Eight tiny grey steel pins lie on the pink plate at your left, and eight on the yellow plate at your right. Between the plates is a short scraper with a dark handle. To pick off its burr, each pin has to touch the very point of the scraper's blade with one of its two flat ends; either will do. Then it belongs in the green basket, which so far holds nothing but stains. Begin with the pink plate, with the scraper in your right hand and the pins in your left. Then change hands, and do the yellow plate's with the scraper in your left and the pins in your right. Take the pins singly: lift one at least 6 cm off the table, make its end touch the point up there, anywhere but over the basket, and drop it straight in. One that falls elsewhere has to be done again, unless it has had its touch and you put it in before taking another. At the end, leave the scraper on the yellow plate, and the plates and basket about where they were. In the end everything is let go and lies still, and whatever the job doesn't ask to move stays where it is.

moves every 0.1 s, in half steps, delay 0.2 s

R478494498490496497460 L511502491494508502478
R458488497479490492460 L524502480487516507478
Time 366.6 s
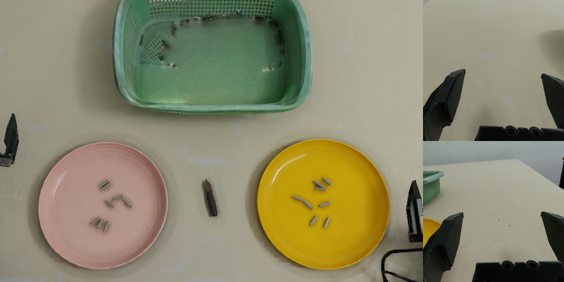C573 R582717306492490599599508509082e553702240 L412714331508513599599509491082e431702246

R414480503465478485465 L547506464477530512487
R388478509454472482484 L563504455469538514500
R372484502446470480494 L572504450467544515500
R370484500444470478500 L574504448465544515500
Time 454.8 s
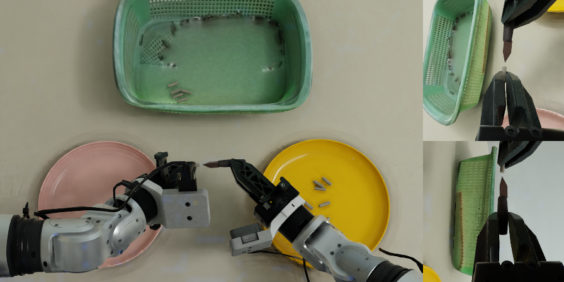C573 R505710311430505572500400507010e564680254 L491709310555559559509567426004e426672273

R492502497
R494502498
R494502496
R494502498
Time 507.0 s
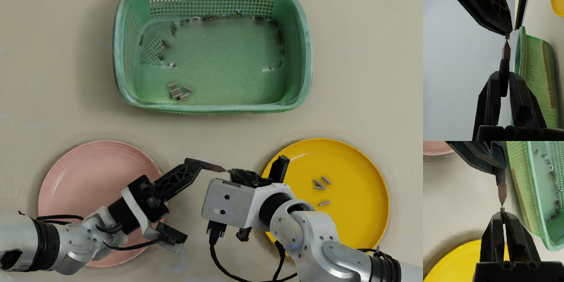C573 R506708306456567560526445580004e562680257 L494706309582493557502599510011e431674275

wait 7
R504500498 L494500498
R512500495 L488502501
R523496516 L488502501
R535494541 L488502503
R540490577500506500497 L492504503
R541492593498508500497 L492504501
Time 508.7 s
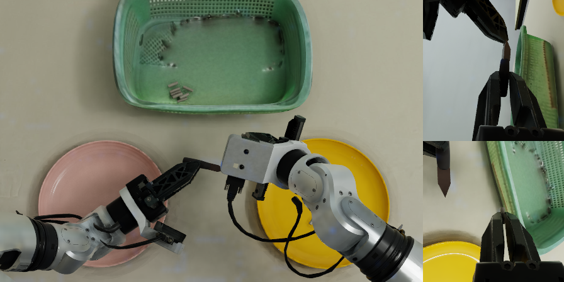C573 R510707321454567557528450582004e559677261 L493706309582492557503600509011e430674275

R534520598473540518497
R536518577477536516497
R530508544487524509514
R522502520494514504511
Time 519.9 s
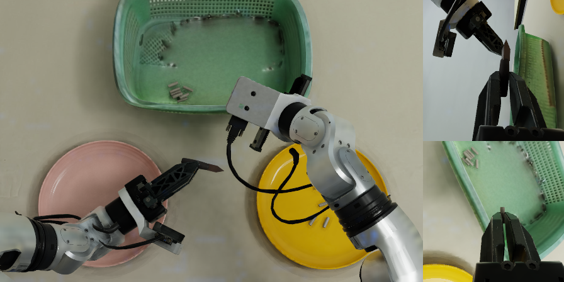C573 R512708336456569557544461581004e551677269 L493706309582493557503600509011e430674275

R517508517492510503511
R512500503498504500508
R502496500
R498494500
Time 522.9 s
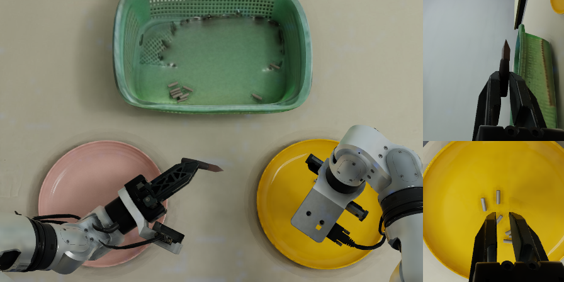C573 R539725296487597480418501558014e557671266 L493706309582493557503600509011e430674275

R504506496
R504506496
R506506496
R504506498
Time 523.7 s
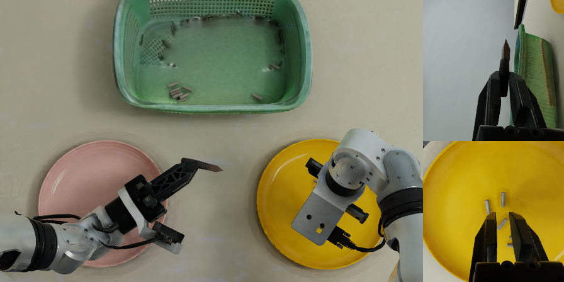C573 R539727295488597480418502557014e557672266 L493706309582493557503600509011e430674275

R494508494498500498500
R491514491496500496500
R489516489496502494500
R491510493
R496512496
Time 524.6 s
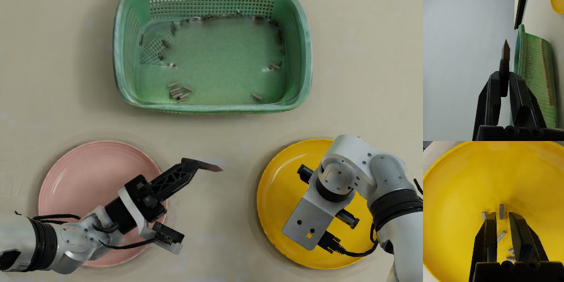C573 R538731294491597478418505557014e556673267 L493706309582493557503600509011e430674275

R500508498
R502504498
R502504498500500500486
R500504498498500500486
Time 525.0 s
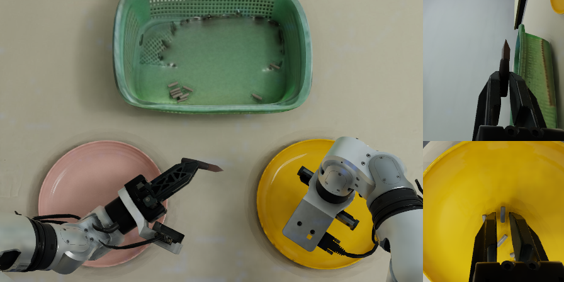C573 R538732293490597477418505558014e555673267 L493706309582493557503600509011e430674275

R504504498498500498495
R504504496
R504504496
R504504496
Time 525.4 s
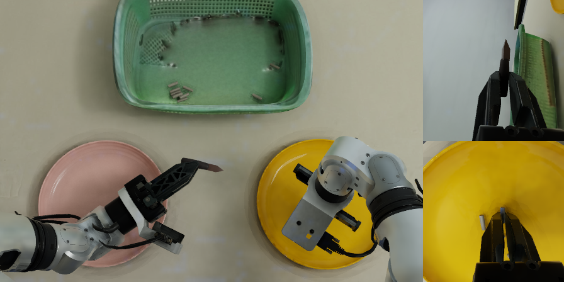C573 R537732294489597478418504557004e555673267 L493706309582493557503600509011e430674275

R504504498
R504502498
R502502498
R502502498
R502490498
R500476500
R485460507509518507497
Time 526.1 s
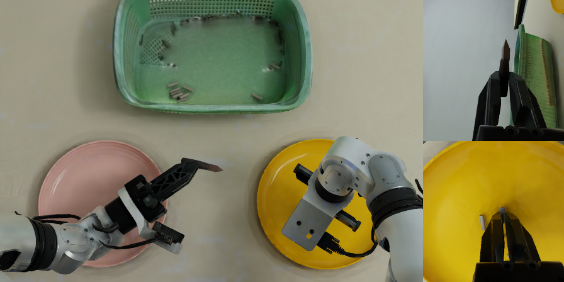C573 R537732293489597478418504557004e556672267 L493706309582493557503600509011e430674275

R462446521520536521497
R444442529528552528497
R430444534535558531497
R427446536537564533497
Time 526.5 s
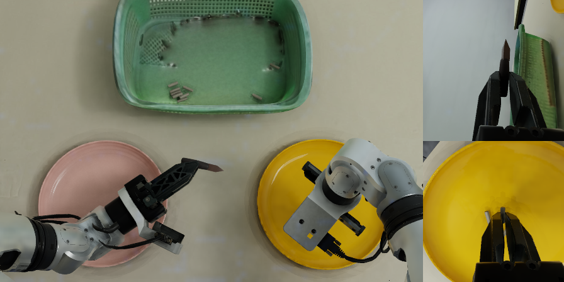C573 R537727293484597484427500569004e560669264 L493706309582493557503600509011e430674275

R429446536537566535497
R429446536537566535497
R433444535537568533497
R434444533537566531497
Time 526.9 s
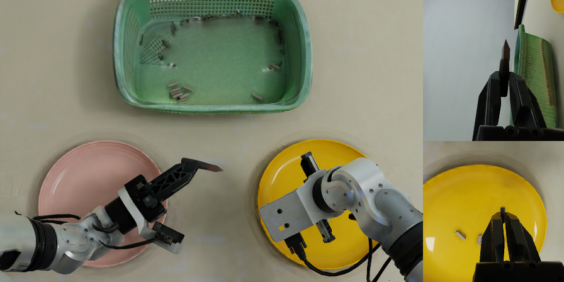C573 R526720298466593513460474588004e565666257 L493706309582493557503600509011e430674275

R438446533534564529497
R442452531530556526497
R444456529528548522497
R460464521519530513497
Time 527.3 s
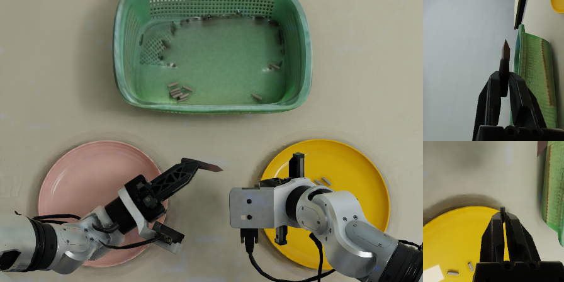C573 R514713303461581544502453588004e565667256 L493706309582493557503600509011e430674275

R473474518512516505497
R489480515508506501497
R491482511506502502497
R499482510506502502497
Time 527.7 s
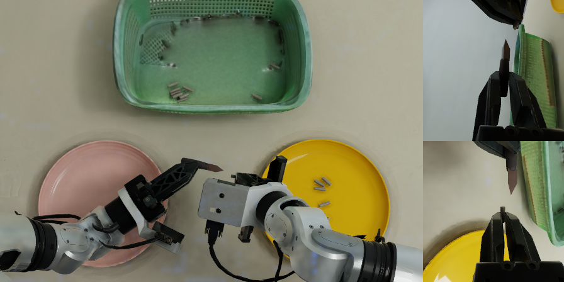C573 R507711305464575556520448583004e561672262 L493706309582493557503600509011e430674275

R497484508506502502497
R495484508506500502497
R495484508506500502497
R494488506
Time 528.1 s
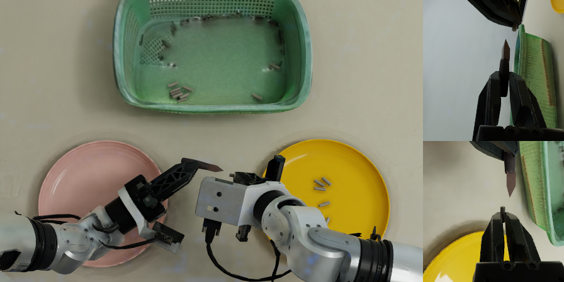C573 R507710305465575556521448583004e560672263 L493706309582493557503600509011e430674275

R496492504
R498496502
hold
hold
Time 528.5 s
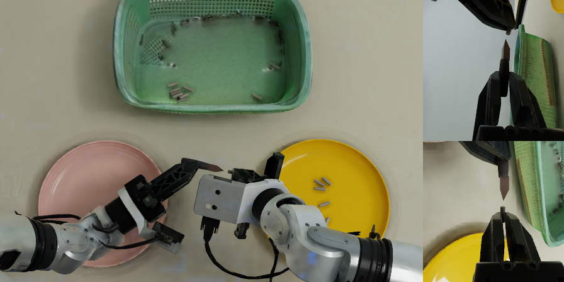C573 R506709306465574558521446582004e560672263 L493706309582493557503600509011e430674275

hold
L502500500
L504500502
L506500504
L508500503
L506498504
L506498502
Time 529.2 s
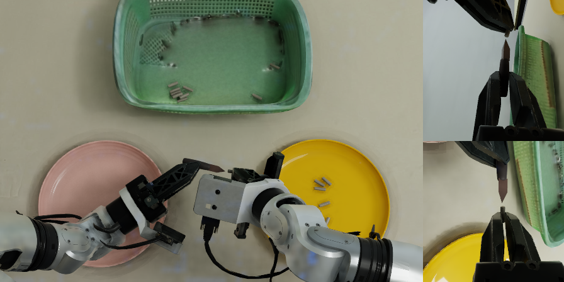C573 R506709306465573558521446581004e560672263 L494706309582493556503600509011e430674275

L506498502
L506500502
L504500502
hold
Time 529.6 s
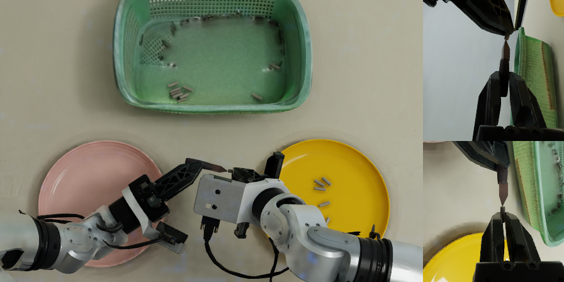C573 R506709306465573558521446581004e560672263 L494706309582493556502599510011e431674276

hold
hold
R506500498 L494500498
R512502495 L486498497
R523500516 L488498497
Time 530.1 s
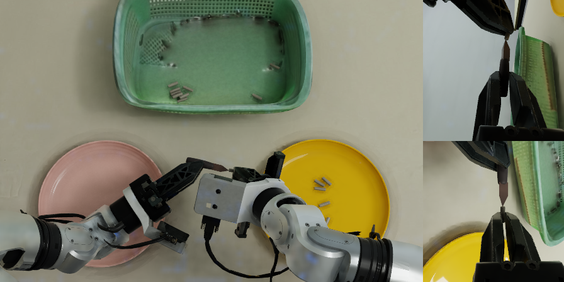C573 R506708306465573558521446581004e560672263 L495706310582492557502599510011e431675276

R531500538 L494502496
R535500567498502502497 L500502494
R535498584496504504497 L500502496
R530502598493512511497 L498502496
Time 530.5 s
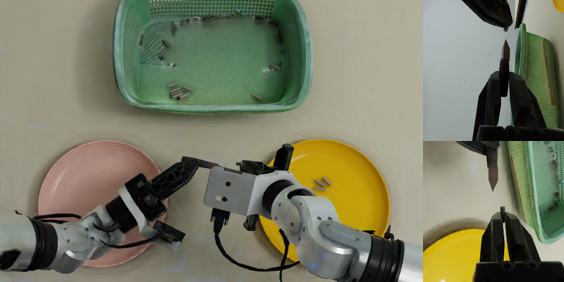C573 R510708310464573558521446581004e561670262 L493706310582492557503600510011e430674275

R526504606489518517497 L498502496
R523512611482530527497
R525514612479538534497
R528512596478538532497
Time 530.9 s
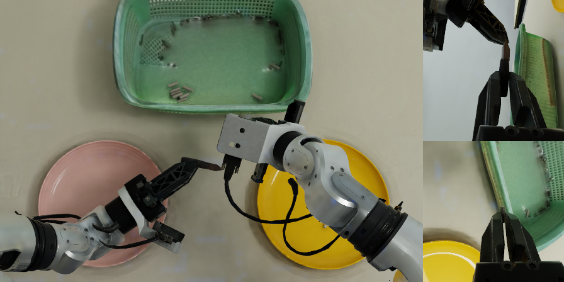C573 R512708327461573556530452582004e557670266 L493706310582493557503600509011e430674275

R524506576482532529497
R521502542489520517514
R514500519495512508511
R510496505500504502508
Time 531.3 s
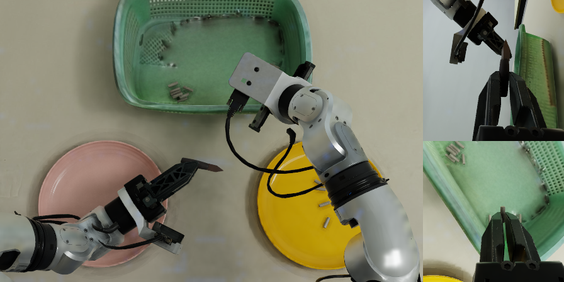C573 R514711342459573555551468580005e546673274 L493706309582492557503600509011e430674275

R500494502
R500494500
R500496500
R500496500
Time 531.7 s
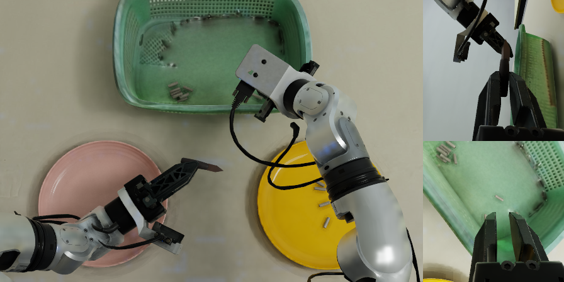C573 R516711343460572556554470578014e544673275 L493706309582492557503600509011e430674275

hold
hold
hold
hold
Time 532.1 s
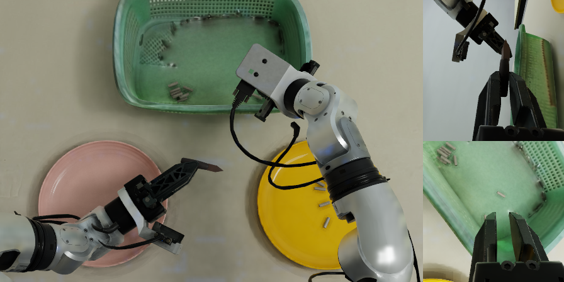C573 R515710343459572556554470578014e545672274 L493706309582492557503600509011e430674275

R513496481496494496500
R525494464494486494500
R543494430487470487500
R547500406481458483500
R554510393476448480500
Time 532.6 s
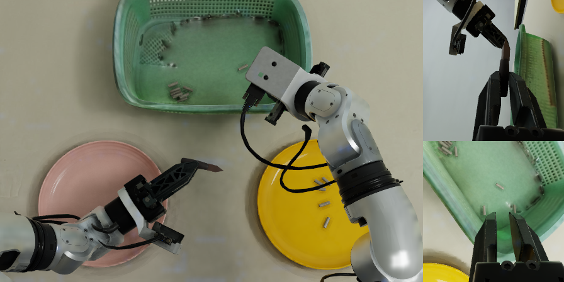C573 R520709340459574553551470581014e549671272 L493706309582492557503600509011e430674275

R552520392474442478500
R554534395474438476500
R558544397472436474500
R555556407474440474500
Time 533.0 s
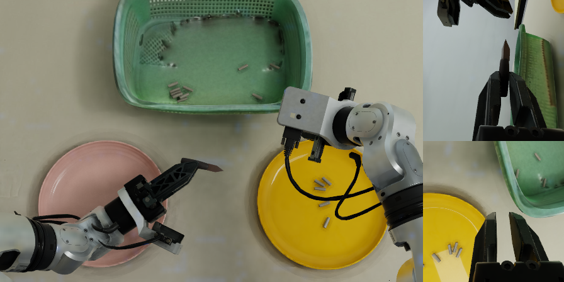C573 R530709322456585530522478595014e559667265 L493706309582492557503600509011e430674275

R556560417476446476500
R549564430478454480500
R543564440480460481500
R529556458487472487500
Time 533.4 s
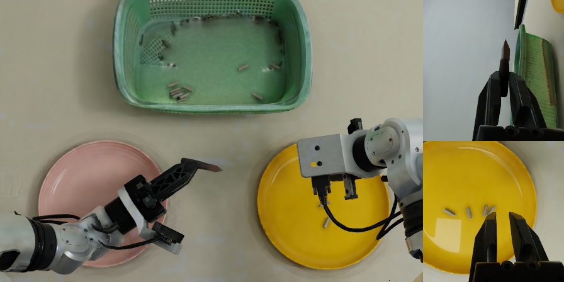C573 R539718307463593502486492599014e561668263 L493706309582492557503600509011e430674275

R520546472491482491500
R513528485496492494500
R507516491496496496500
R506508494
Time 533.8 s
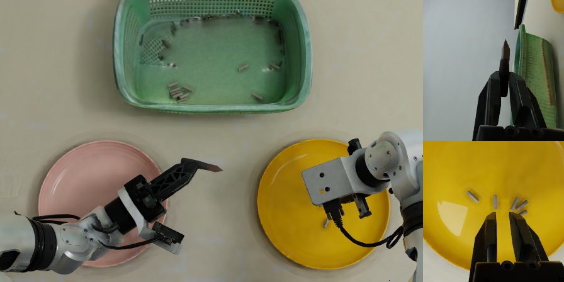C573 R543726301470595490469500595014e560671263 L493706309582492557503600509011e430674275

R506508494
R504506494
R504506494
R504504496
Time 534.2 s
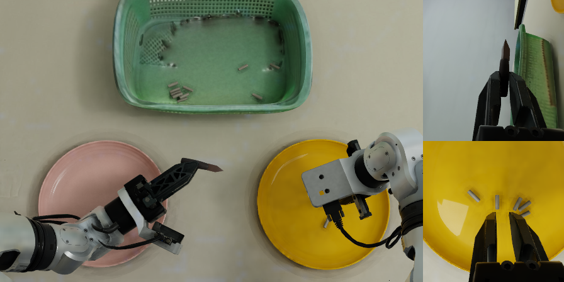C573 R544726301471595490469501595014e560672263 L493706309582492557503600509011e430674275

R504504498
hold
hold
hold
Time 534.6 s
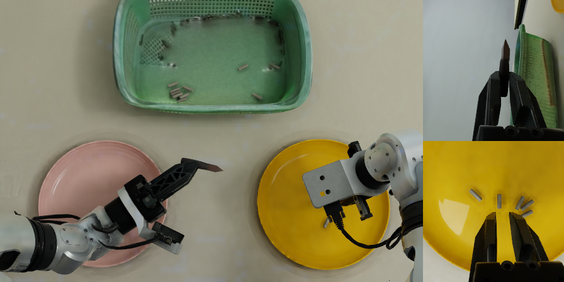C573 R544727301471595489469501595014e560672263 L493706309582492557503600509011e430674275

hold
R494508496498500500500
R489514493494498498500
R487518493494498496500
R492516497
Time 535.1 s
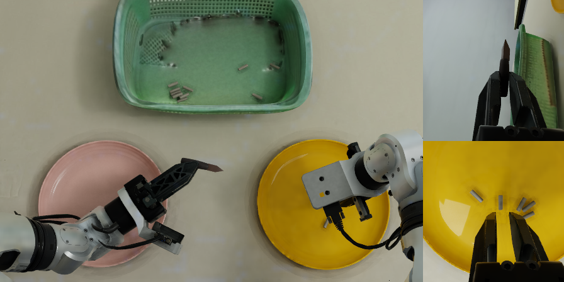C573 R544728300472595488468503595014e559672264 L493706309582492557503600509011e430674275

R498516498
R500516500
R500514500
R502514500
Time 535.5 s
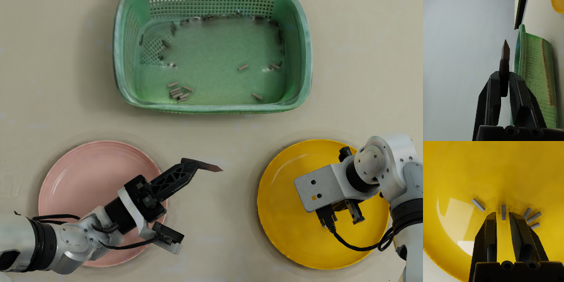C573 R542731299473595485467506594014e558674264 L493706309582492557503600509011e430674275

R502508500
R500506500
R500506500500502500486
R500506500500502500486
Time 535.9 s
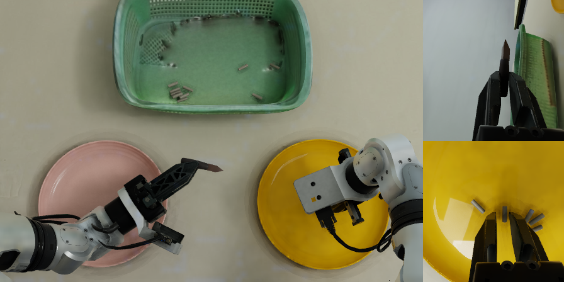C573 R542732299473595485467505594014e558674264 L493706309582492557503600509011e430674275

R502506494498502500495
R502506494
R502504494e500492502
R504506496e498494504
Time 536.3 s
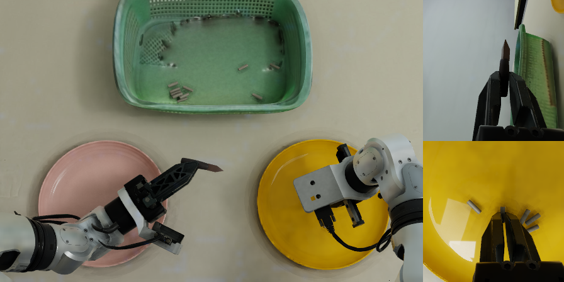C573 R542732300472595487467503594004e558674265 L493706309582492557503600509011e430674275

R504506494
R502506496
R502506494
R502504496
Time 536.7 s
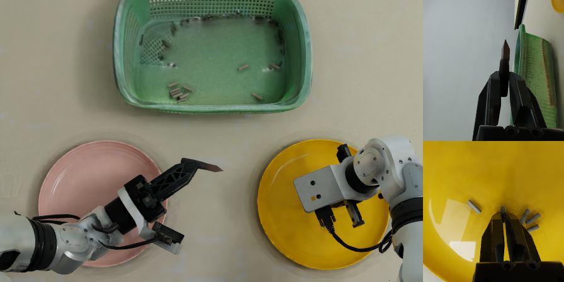C573 R542732300472595487468503595004e558673265 L493706309582492557503600509011e430674275

R500490496
R500476498
R470454504515514507497
R437434519535526515497
R405424522552538522497
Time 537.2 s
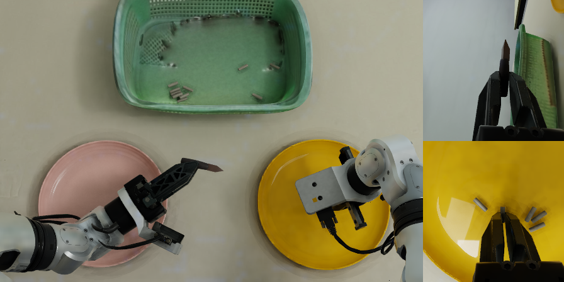C573 R543731298473595486469505595004e559672263 L493706309582492557503600509011e430674275

R382422525560540525497
R380422526562544525497
R381424523562544525497
R393432520554540522497
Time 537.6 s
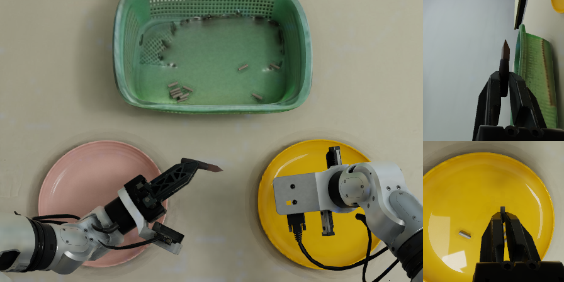C573 R529720302464591521493475597004e566665256 L493706309582492557503600509011e430674275

R405438520548536518497
R433458515529522510497
R459472513516512503497
R487482513508506499497
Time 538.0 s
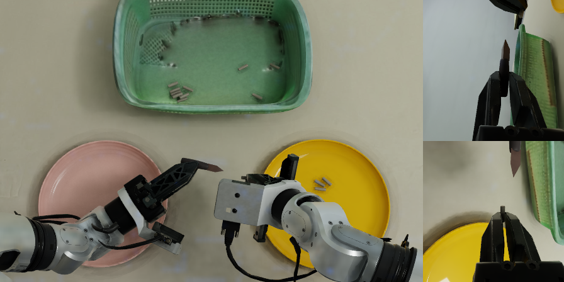C573 R509711304461575553518450584004e564667259 L493706309582492557503600509011e430674275

R493484509506502502497
R499484510506502502497
R499484510506502502497
R497486508506500502497
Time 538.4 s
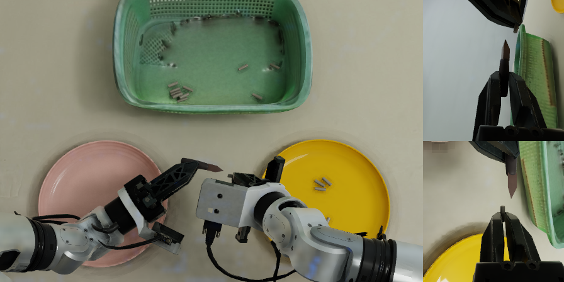C573 R506710305463574556521448583004e561670262 L493706309582492557503600509011e430674275

R497486508506500502497
R496488506
R496490504
R496496502
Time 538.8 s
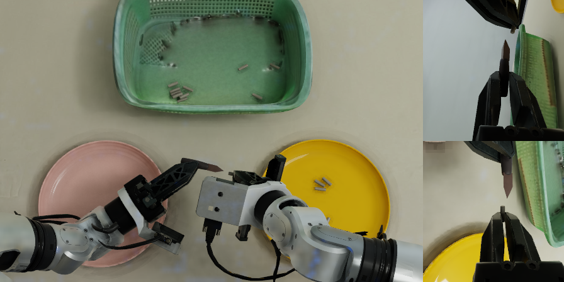C573 R506709306463573557522447582004e561669262 L493706309582492557503600509011e430674275

R498500500
hold
hold
hold
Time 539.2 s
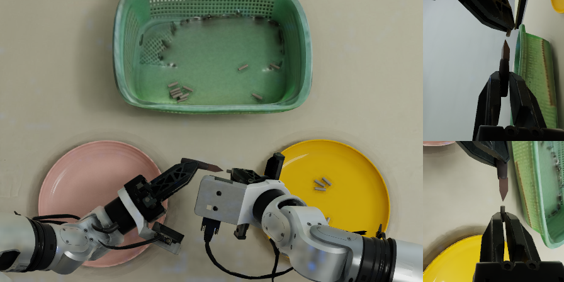C573 R506708306463572558522446581004e561669263 L493706309582492557503600509011e430674275

L504504504
L509506507
L511506507
L506504506
L504502504
L504502502
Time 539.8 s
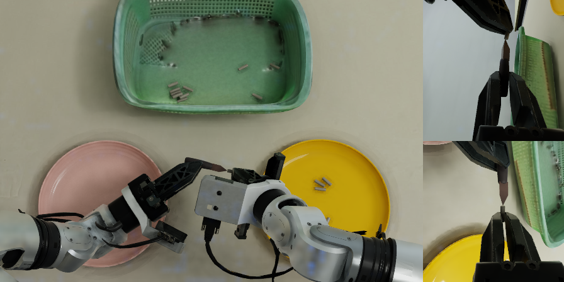C573 R506708306463572559522446581004e561669263 L494707310583492556503599510011e431675276

L504502502
hold
hold
hold
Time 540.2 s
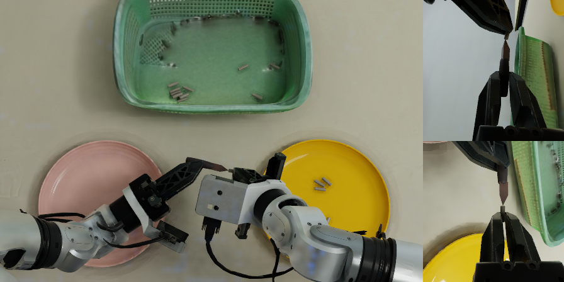C573 R506709306464572559522445581004e561669263 L495707310582492556503599510011e431675276

R506500498 L496498498
R512500495 L488496495
R523498516 L488496495
R537502539 L492498497
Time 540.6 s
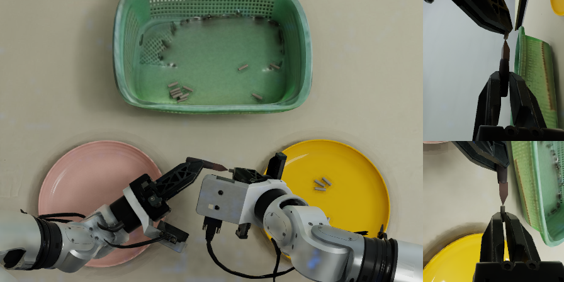C573 R506708306463572559522446581004e561669262 L494707310582492557503599510011e431675276

R540500569498504500497
R539498585498506502497
R536500601493514509497
R533504610489522513497
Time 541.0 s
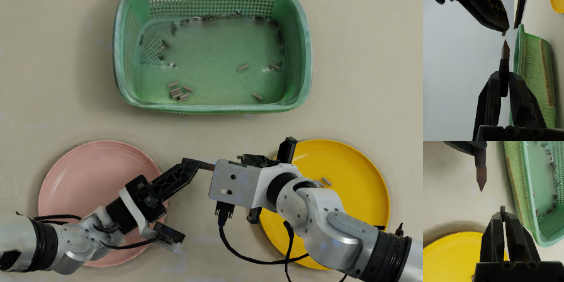C573 R510707313461572557522447582004e562668262 L493707309582493557503600509011e430674275

R531510616482532524497
R531514618476540530497
R530510598478540532497
R528506578482536527497
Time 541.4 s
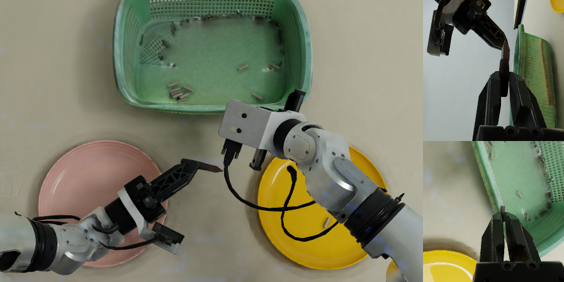C573 R512709331459572555535456583004e555670268 L493706309582493557503600509011e430674275

R524502544489522517514
R518498521495512508511
R517494507500508502508
R506492504
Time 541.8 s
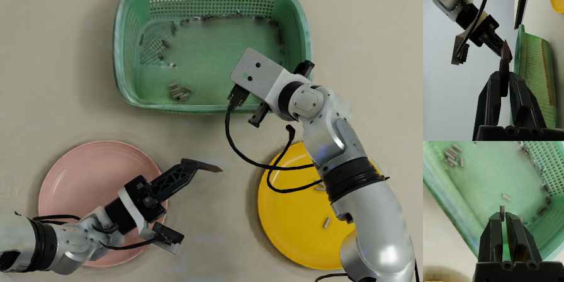C573 R514711343458572555553470579010e544672275 L493706309582493557503600509011e430674275

R506494504
R508498501
R506496502
hold
